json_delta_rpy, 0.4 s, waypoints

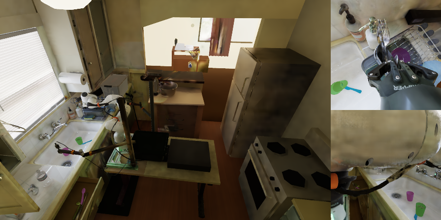R 605 -454 173, 36 -43 -83, -48 -85 23, 9. Camera -690 1269 1427, 10 -81 -57, -99 -13 0

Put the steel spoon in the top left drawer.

{"arm": {"position": {"x": -3.9, "y": 13.3, "z": 84.1}, "rotation": {"roll": -6.8, "pitch": 0.1, "yaw": -0.8}, "grip": 0.01}}
